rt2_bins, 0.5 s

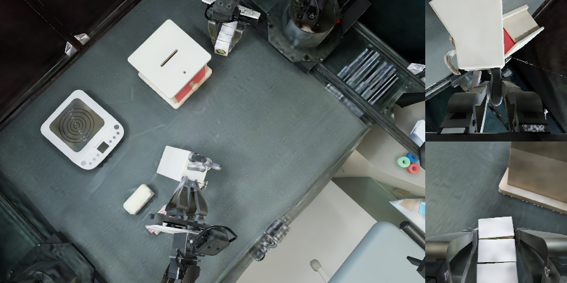R 133 -282 26, -28 61 -74, 92 40 -2, 38. L -74 47 154, 57 -78 -27, 73 33 59, 13. Camera -109 7 746, 10 -10 -99, -72 -69 0

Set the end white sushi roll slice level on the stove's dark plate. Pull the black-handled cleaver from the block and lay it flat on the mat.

0 127 127 156 128 128 128 255 114 122 155 125 130 128 255
